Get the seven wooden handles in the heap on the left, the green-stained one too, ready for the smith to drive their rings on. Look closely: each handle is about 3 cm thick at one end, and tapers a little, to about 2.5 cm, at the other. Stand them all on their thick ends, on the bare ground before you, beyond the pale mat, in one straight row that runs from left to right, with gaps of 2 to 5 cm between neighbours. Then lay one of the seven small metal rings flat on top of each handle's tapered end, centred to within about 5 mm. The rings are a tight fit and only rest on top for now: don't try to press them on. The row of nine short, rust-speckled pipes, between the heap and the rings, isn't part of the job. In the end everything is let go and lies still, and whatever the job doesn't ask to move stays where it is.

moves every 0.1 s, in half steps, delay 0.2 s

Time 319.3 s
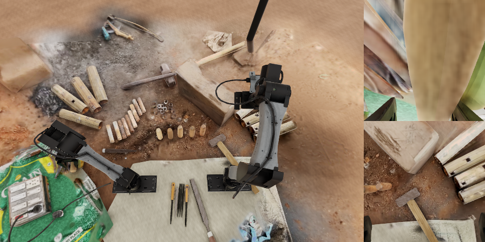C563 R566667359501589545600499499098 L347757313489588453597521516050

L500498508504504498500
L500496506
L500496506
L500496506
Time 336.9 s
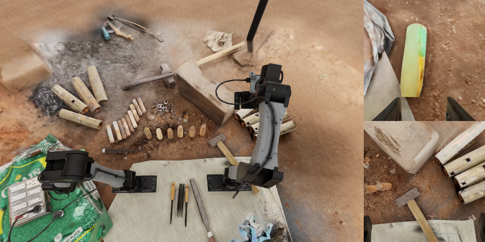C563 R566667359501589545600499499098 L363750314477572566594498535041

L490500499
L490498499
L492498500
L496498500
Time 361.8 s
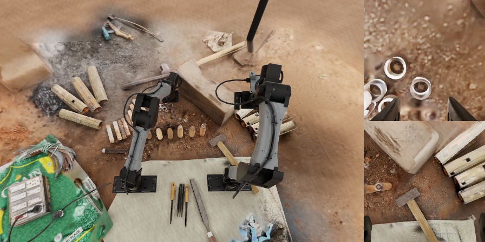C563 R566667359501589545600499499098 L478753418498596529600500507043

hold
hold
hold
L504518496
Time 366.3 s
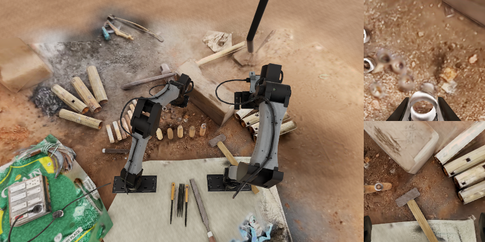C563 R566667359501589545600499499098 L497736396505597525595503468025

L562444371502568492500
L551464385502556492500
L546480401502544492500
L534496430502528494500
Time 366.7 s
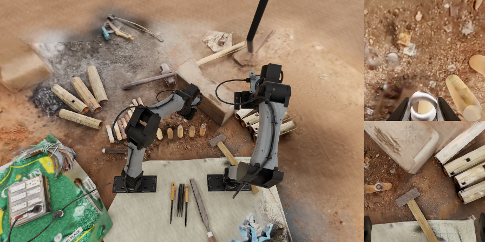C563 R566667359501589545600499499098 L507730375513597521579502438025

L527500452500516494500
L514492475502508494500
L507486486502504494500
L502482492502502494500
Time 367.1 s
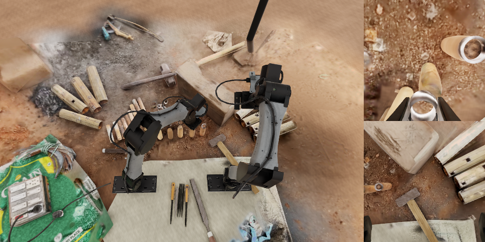C563 R566667359501589545600499499098 L512733366516597519571502430025

L500480494502502494500
L500480494500502494500
L500480494500502494500
L502480496502502494500
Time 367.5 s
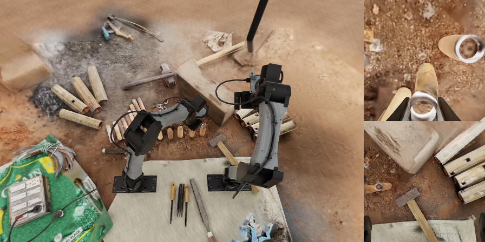C563 R566667359501589545600499499098 L512733365516597519571502429025

L500486496
L500494498
hold
hold
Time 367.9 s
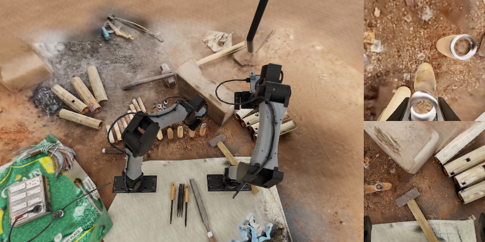C563 R566667359501589545600499499098 L512730365518596520571501429025

hold
hold
L498516502496500498500
L498530504494500498500
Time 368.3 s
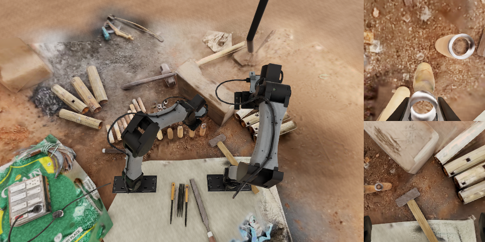C563 R566667359501589545600499499098 L512730365519596520570501429025

L498536502492500498500
L496538502492500500500
L492540500492498504500
L490544497492498506500
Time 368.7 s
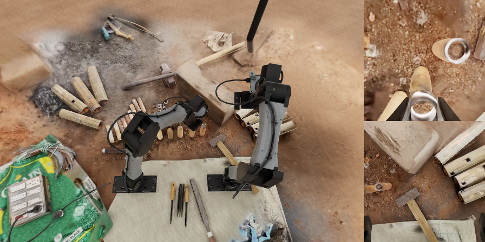C563 R566667359501589545600499499098 L514731365523595520569498428025

L490542499492498506500
L490538499492498506500
L490534499494498506500
L490532499494498506500
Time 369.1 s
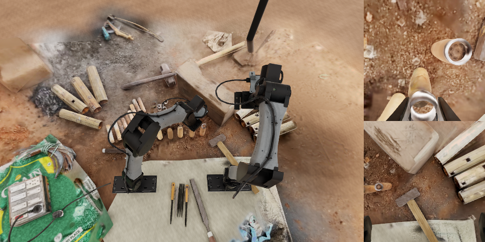C563 R566667359501589545600499499098 L514733365523595519569497428025

L490532499494498508500
L490526499494498506500
L494514502
L498502502
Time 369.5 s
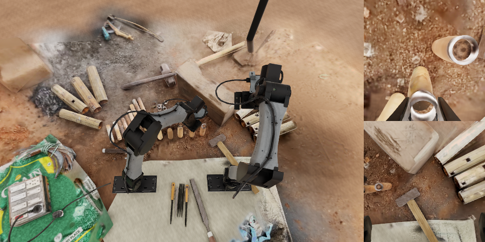C563 R566667359501589545600499499098 L513736365521596517569497428025

hold
hold
hold
hold
L502498502
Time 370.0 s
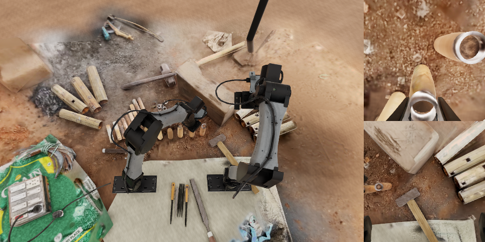C563 R566667359501589545600499499098 L512737365520597516570497428025

L502496502
L504496502
L504496502502500498524
L504496502502500498524
L502496502502500500514
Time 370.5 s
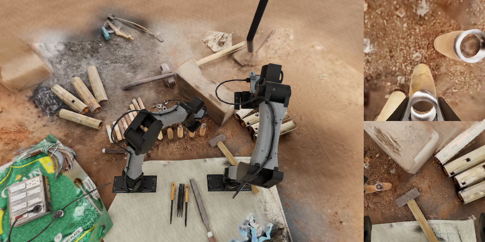C563 R566667359501589545600499499098 L512737365520597516570497428035

L502496502
L502496502
L502496502
L510478509
L515460515
L510448529502496498500
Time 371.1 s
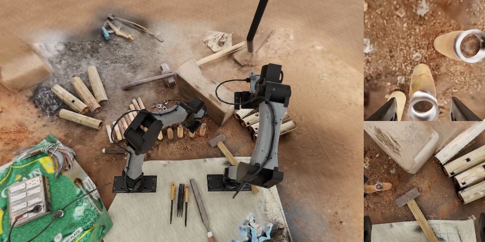C563 R566667359501589545600499499098 L513735365520597516570497428048

L502448538502494500500
L480468567502484500500
L464486596502476500500
L439512623500468502494
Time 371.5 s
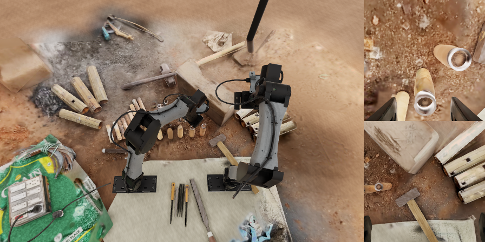C563 R566667359501589545600499499098 L515726371521596518571497430048

L426528634500464504494
L412540635500462504500
L404546630500462504500
L394552622500464504500
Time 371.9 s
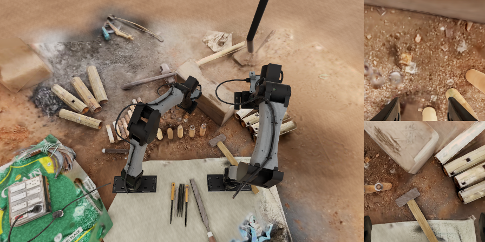C563 R566667359501589545600499499098 L504729394518596522583497444043

L389558618502464504500
L386566601502466504500
L384570593502468504500
L402572570500474504500
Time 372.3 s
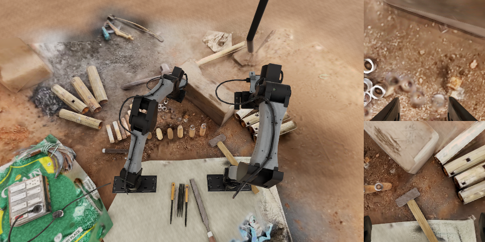C563 R566667359501589545600499499098 L487738414513596526592498461043

L417574551502480504500
L446564527500488502500
L467554512500494502500
L482536501
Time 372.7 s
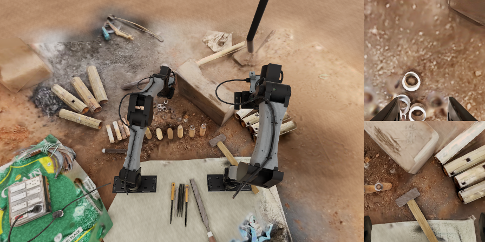C563 R566667359501589545600499499098 L473749424509595528596499473043

L488528495
L489526487494500504500
L487526487494500504500
L489526487494500504500
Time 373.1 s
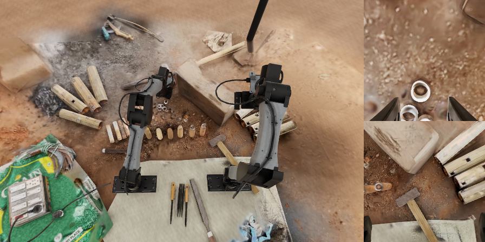C563 R566667359501589545600499499098 L472750426509595530596499473043

L489526487494500504500
L489524489494500504500
L490520491
L492510496
L496502498
hold
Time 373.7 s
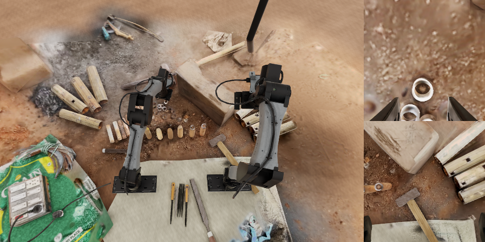C563 R566667359501589545600499499098 L471754424508596528596500473043

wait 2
L500516498
L498534496
L498544496
L498548494
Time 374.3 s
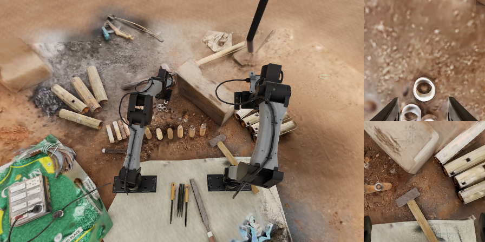C563 R566667359501589545600499499098 L470755424508596528596500473043

L500536498
L500524500
L502516504
L502514506
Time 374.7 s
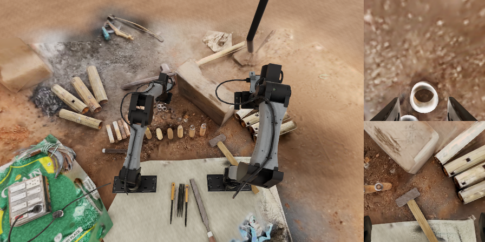C563 R566667359501589545600499499098 L470762423507596527596500473043

L502512504
L502506506
L502498508
L501494510
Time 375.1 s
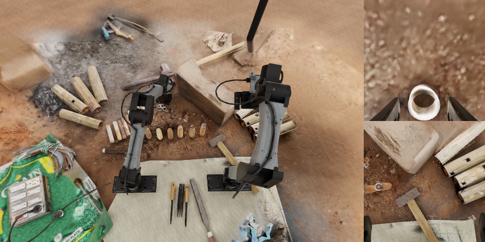C563 R566667359501589545600499499098 L470764423507596526596500473043

L501494510
L501494510
L502496508
L502496508
L502496506
L502496504
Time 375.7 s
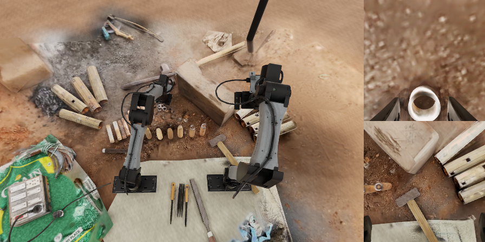C563 R566667359501589545600499499098 L470764423507596527596500473043

L502494506
L502494506
L502494504
hold
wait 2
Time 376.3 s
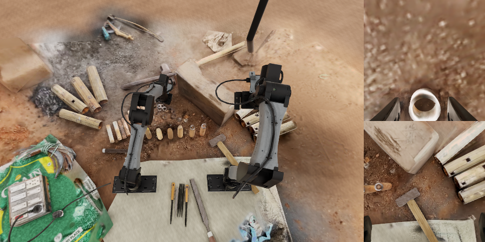C563 R566667359501589545600499499098 L470764424507596527596500473043

L500500500500500500476
L500500500500498500476
L500498500500498500488
L500498500500500500494
L500500500500500500494
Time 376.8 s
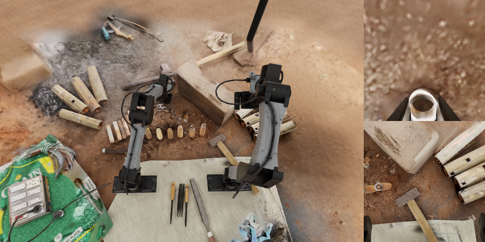C563 R566667359501589545600499499098 L470764424507596527596500473025

L500498500500500500494
L502482508500498500504
L505464518
L509432517502500500500
L512414507
L523402477500506500500
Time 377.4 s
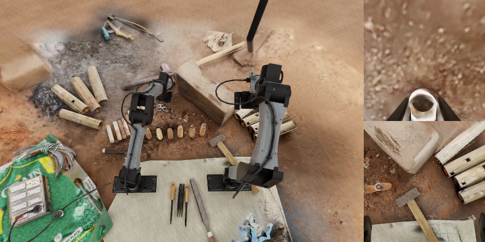C563 R566667359501589545600499499098 L471759426507596528596500473025

L538376462504510498500
L558348435510516497500
L578342405510522497500
L580364373506526496500
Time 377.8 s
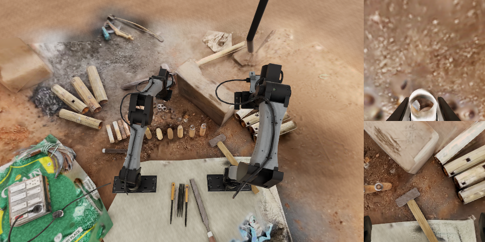C563 R566667359501589545600499499098 L472748420507597524596500471025

L573390356502528498500
L557416345500528500500
L550430343502528500500
L541446344502528498500
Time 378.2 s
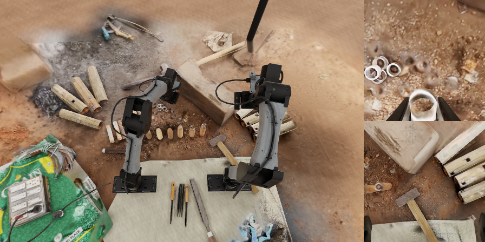C563 R566667359501589545600499499098 L484731399510597523591500458025

L535456348504526498500
L532480370502522498500
L531498388502516498500
L527510423502508498500
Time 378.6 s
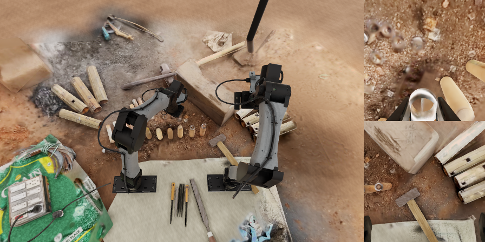C563 R566667359501589545600499499098 L490725374514597521584500445025

L521514445
L512504471
L503494478
L499490484
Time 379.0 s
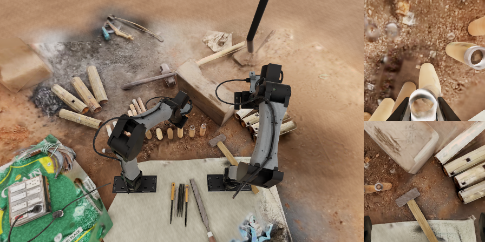C563 R566667359501589545600499499098 L495728366515597521581500441025

L501488486
L501488486
L501488486
L501490490
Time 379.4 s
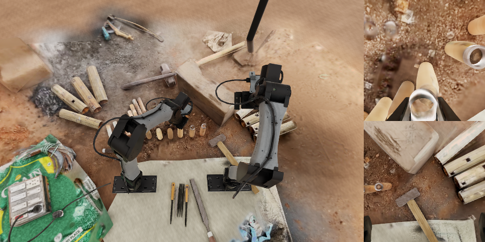C563 R566667359501589545600499499098 L494728365514597521582500442025

L500494494
hold
hold
hold
